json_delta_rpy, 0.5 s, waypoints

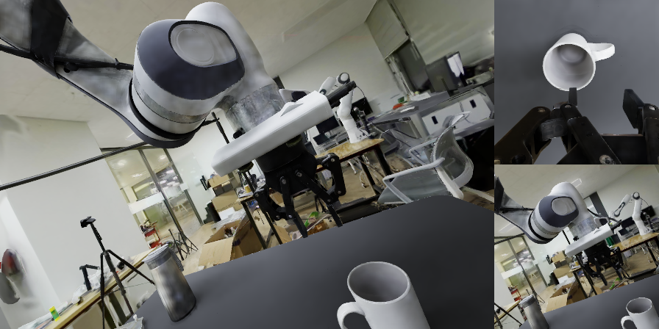R 494 -261 240, 8 -4 -100, -1 100 -4, 50. Camera 204 -303 375, 94 34 0, 31 -84 -44

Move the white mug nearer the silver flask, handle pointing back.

{"arm": {"position": {"x": 10.4, "y": -77.6, "z": -94.5}, "rotation": {"roll": 5.4, "pitch": 4.4, "yaw": -3.6}, "grip": 0.58}}
